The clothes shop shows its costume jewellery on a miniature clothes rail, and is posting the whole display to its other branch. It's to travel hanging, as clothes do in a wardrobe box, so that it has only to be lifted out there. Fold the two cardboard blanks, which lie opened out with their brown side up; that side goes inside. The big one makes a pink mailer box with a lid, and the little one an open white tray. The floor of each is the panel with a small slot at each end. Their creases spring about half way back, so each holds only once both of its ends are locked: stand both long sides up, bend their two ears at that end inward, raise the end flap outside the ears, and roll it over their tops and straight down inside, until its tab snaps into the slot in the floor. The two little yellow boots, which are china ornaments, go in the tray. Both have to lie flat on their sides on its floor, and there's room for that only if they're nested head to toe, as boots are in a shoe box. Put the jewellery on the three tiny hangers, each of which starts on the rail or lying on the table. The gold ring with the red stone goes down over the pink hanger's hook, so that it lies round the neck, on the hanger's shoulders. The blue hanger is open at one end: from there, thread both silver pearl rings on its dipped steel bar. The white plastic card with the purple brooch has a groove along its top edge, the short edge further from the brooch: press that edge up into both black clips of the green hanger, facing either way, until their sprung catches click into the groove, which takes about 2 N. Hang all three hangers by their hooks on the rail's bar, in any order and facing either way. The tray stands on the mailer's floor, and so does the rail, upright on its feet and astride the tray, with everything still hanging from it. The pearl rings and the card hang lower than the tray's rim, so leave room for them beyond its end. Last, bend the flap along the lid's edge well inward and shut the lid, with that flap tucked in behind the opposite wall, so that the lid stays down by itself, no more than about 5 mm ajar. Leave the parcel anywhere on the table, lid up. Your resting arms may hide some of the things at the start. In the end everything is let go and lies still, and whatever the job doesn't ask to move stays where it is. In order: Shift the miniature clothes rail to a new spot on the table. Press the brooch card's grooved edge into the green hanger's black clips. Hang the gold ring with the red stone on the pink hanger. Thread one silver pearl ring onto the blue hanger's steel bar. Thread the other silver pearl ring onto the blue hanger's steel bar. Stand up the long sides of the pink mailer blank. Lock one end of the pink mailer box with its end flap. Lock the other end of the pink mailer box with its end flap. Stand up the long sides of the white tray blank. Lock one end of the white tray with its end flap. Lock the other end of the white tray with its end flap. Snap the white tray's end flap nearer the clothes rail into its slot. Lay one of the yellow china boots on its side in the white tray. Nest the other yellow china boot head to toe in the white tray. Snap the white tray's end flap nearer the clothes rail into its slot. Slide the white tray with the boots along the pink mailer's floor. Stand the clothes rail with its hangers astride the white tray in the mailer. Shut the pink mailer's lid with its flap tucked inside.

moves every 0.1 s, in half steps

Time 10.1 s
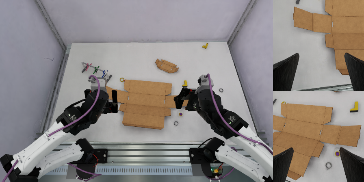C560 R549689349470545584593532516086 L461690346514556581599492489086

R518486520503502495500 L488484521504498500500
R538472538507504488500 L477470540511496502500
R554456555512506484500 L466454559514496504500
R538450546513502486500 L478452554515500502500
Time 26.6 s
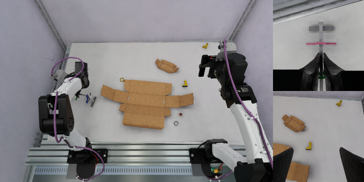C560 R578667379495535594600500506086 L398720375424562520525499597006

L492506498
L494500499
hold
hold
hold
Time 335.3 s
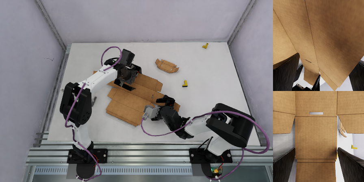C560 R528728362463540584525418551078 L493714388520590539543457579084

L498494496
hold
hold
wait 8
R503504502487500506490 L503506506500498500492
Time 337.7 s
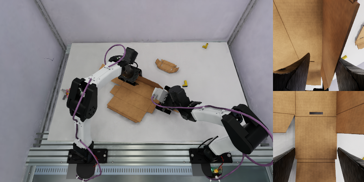C560 R532731367451565559544460580078 L496719393518592534545461581042

R484518500456492528490 L499530495481500509489
R485522498454492527490 L495532493480498511482
R487520499455494529490 L493534489477500512489
R488518497455494529490 L494532487477500512483
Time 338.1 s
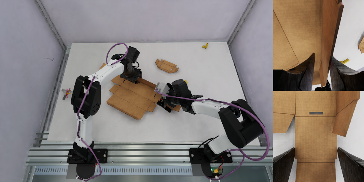C560 R532734367444569546547480586078 L497722394515594529546467583023

R489518498455494529490 L492532486477498512490
R489514496465494524490 L492524486481498509487
R489508496476496518490 L492516486483498509493
R490502494484496512490 L494508490487498506486
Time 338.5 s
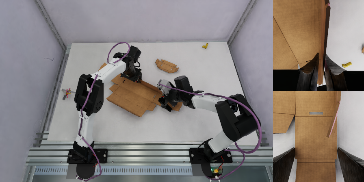C560 R531736367438570536547496588078 L497724394513596525547472584006

R492500498490498508490 L495504493490498506491
R495500501492498507490 L495506493490498506500
R495500501492498507490 L497506494491498504500
R496502502493498505490 L498512496492498502500
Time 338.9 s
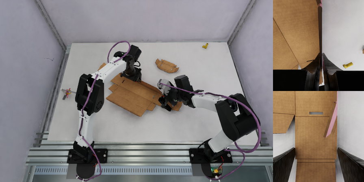C560 R531735367437570535547498588078 L496723394511597524548474584003

R497502501495500504490 L500520496492498502500
L501520494493498500498
L501518494493498500498
L501516494493498500498
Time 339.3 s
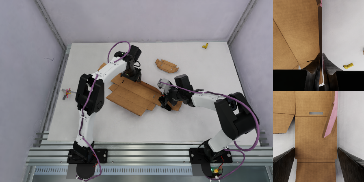C560 R531736367436570533547501588078 L496724394511597524548474584003

L500516493492498502498
L500516493490498501498
L500516493490496501498
L500514496493496500498
L499510495495496501498
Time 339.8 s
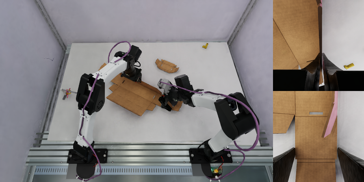C560 R531736367436570533547502588078 L497724394511597522548475584003

R499496502 L499508495
R499496502 L499508495
R499498502 L498508496
L498508496
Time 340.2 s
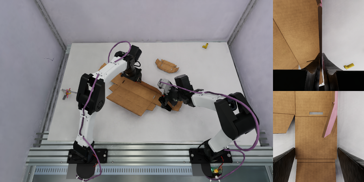C560 R531736367436570533547502588078 L497724394511597522548476584003

L498508496
L498508496
R498496503 L498508496
R499496502 L498508496
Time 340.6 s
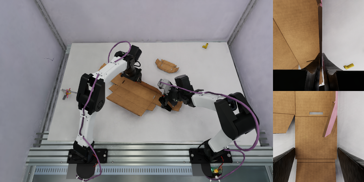C560 R531736367436570533547501588078 L496724394511597522548476585003

R499496502 L499508497
R499496502 L498508496
R499496502 L498506496
R497496501 L497506498
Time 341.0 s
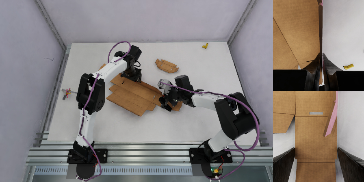C560 R531736367436570533547501588078 L496725394510597521547476585003

R497496501 L497504498
R497496501 L497504498
R497496501 L498504499
R497496501 L498504499
R497496501 L498504499
R497496501 L498504499
R497496501 L498504499
R497496501 L498504499
R497496501
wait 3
R499498502500500500514
R499498502500500500508
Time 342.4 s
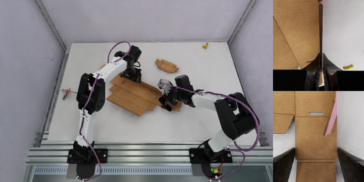C560 R531736367436570533547501588078 L496725394510597521546477586003

R499498502499500502507
R502508492498494496500 L501496505504508500498
R506520485495492493500 L501494505506512501498
R506520482493490492500 L503494506506512501498
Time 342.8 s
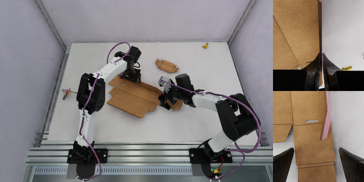C560 R530733369435566538550500586084 L496726393509598519542479588003

R504482481495492493500 L503494506506512501498
R502442480495492493500 L503494506506512501498
R491430467520494486500 L503494506506512501498
R482430455546494481500 L503494506506512501498
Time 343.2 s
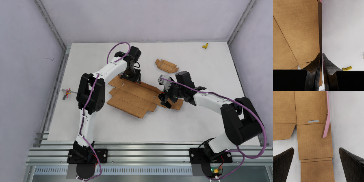C560 R529725368436567539548495588084 L496726393509598519542479588003

R477460436563494472500 L503494506506512501498
R486490434567500465500 L503494506506512501498
R494496455574508465500 L501494505506512501498
R495484469581512469500 L501494505506512501498
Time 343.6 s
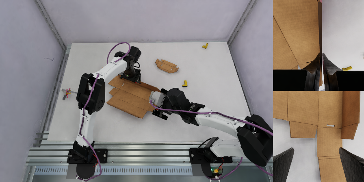C560 R522723353441562551536463586084 L496726393509598519542479588003

R494472478586512472500 L503494506506512501498
R494462483590514474500 L501494505506512501498
R493496505571516481500 L503494506506512501498
R491536523552520491500 L503494506506512501498
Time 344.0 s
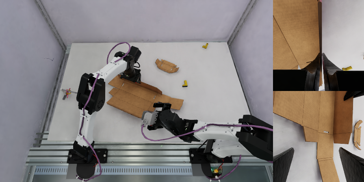C560 R517722347445548568525431568084 L496726393509598519542479588003

R503542534530520497500 L501494505506512501498
R510516527521516503500 L501494505506512501498
R508480518516512512500 L503494506506512501498
R511486509510508506500 L501494505506512501498
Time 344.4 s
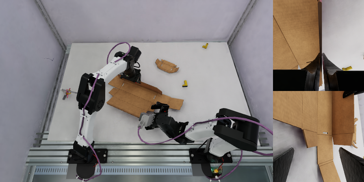C560 R516726350449542575528425560084 L496726393509598519542479588003

R515496506506508501500 L503494506506512501498
R516502505505506499500 L501494505506512501498
R514504504503506499500 L503494506506512501498
R511504502 L501494505506512501498
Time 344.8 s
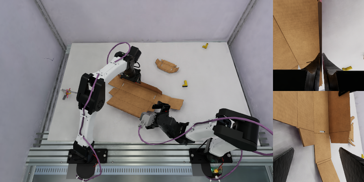C560 R518726351450539577530424558084 L496726393509598519542479588003

R504502500 L503494506506512501498
R503504499 L503494506506512501498
R501504498 L503494506506512501498
R501504498 L501494505506512501498
R500504500 L503494506506512501498
L503494506506512501498
R501504498 L501494505506512501498
R499504497 L501494505506512501498
R499504497 L503494506506512501498
L501494505506512501498
L503494506506512501498
L501494505506512501498
L503494506506512501498
L501494505506512501498
R479506508500494500500 L501494505506512501498
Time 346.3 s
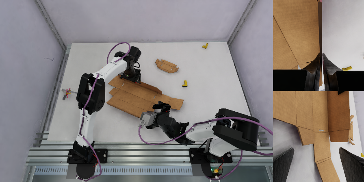C560 R518726351451539578530424557084 L496726393509598519542479588003

R459512518500490500500 L501496505506512501498
R440510527500490500500 L503494506506512501498
R423494536502492504500 L501494505506512501498
R439482534501492503500 L503494506506512501498
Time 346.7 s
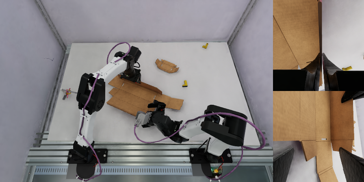C560 R511728354450539577528423558084 L496726393509598519542479588003

R455470529498494503500 L503494506506512501498
R477456528495494504500 L501494505506512501498
R485442530496494507500 L501494505506512501498
R491428539488492516500 L501494505506512501498
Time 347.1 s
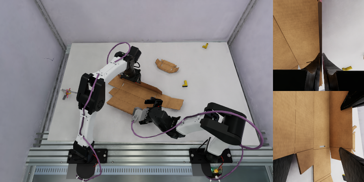C560 R509726358448542575527425561084 L496726393509598519542479588003

R497424545480490523500 L503494506506512501498
R493438535483490520500 L501494505506512501498
R489450523490492517500 L501494505506512501498
R481468505496492511500 L501494505506510501498
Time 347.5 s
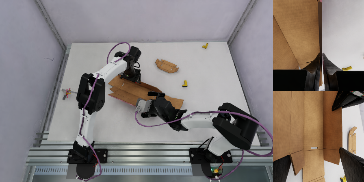C560 R511721362444545570530432567084 L496726393509598519542479588003

R480470502499494509500 L501496505504510500498
R484466507501498510500 L501496505504510500498
R485464510503500511500 L501496505504508500498
R487466511503500511500 L500496504504506500498
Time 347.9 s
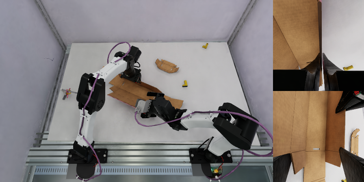C560 R509721362443546568529434569084 L496726394510597520545478586003

R489468510504500509500 L501496503
R493474508505500507500
R494480506503500506500
R495488504
